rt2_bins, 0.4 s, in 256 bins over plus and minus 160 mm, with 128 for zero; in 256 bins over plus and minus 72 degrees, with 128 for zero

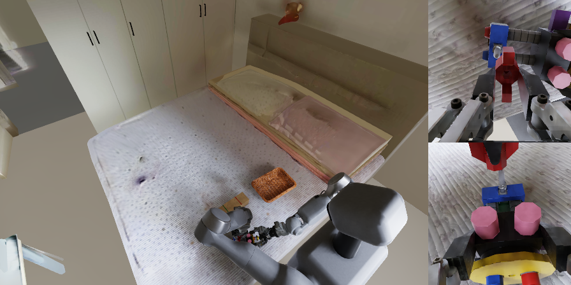R 336 49 77, 43 72 -55, 86 -51 1, 64. L 364 109 130, 0 -1 -100, -43 -90 1, 22. Camera 41 520 1495, 56 -40 -73, -58 -81 0

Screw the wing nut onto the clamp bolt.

0 130 127 130 128 128 128 128 133 131 124 132 125 128 248
